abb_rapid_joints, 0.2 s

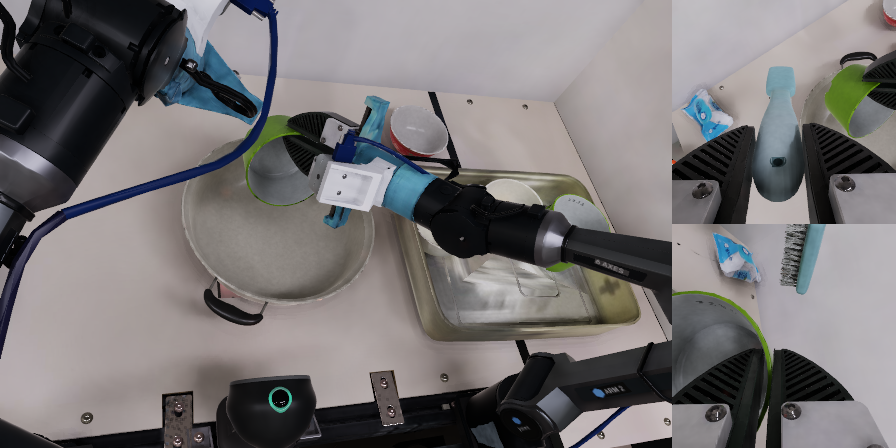R joints 38 81 -39 0 -18 -65, 342 -11 207, 73 60 -32, 50 -16 85, 6. L joints -32 71 -83 7 63 4, 308 134 328, 65 -27 -71, -52 -84 -15, 30. Camera -107 193 734, 48 -35 -80, -18 -94 30
T_ROB_R: MoveAbsJ [37.9,80.9,-39.5,0.2,-18.1,-64.6], vmax, fine, tool0;
T_ROB_R: g_MoveTo 6.0;
T_ROB_L: MoveAbsJ [-31.9,70.7,-82.6,6.8,62.8,4.2], vmax, fine, tool0;
T_ROB_L: g_MoveTo 30.4;

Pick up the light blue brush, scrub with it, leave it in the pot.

T_ROB_R: MoveAbsJ [39.0,80.5,-34.5,0.2,-27.8,-69.6], vmax, fine, tool0;
T_ROB_R: g_MoveTo 0.0;
T_ROB_L: MoveAbsJ [-24.9,74.1,-85.4,4.4,62.2,2.6], vmax, fine, tool0;
T_ROB_L: g_MoveTo 0.0;
